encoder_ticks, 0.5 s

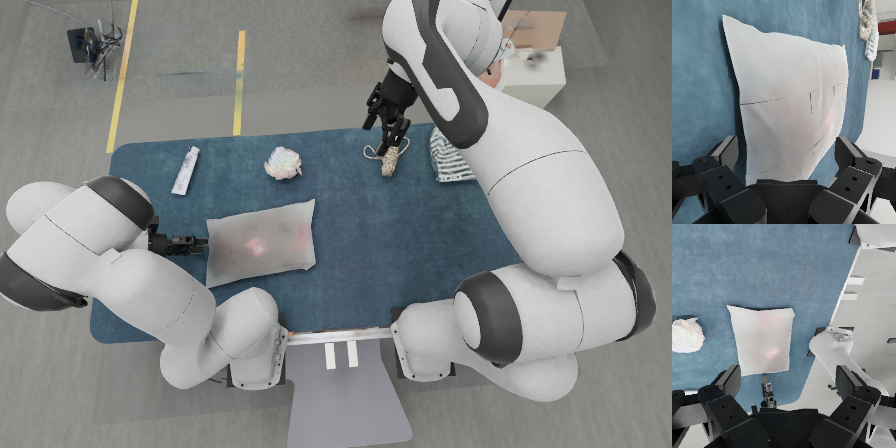R joints 6 -12 1 -111 25 80 44, 396 -89 432, -36 37 -85, -93 -20 31, 85. L joints 34 23 20 -138 -41 101 37, 270 411 60, 9 -85 -53, 4 -53 85, 85. Camera -3 10 1075, 31 -1 -95, -5 -100 0
2115,1916,2056,780,2333,2963,2549,85,2431,2307,2278,480,1578,3202,2470,85

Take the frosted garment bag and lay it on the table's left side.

2115,1916,2056,780,2333,2966,2549,85,2469,2332,2308,575,1654,3108,2467,85
